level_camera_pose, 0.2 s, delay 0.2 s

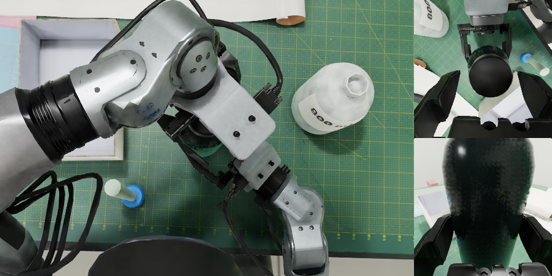R 25 646 85, -76 1 65, 65 2 76, 70. L 25 545 85, 19 96 -20, -71 -1 -70, 70. Camera 784, 5 99 10, 100 -5 0
R506662271424501565565502576070 L506636271519596480429499430070

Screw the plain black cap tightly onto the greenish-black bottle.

R506662271424501565565502576028 L507636271521597485448498415071
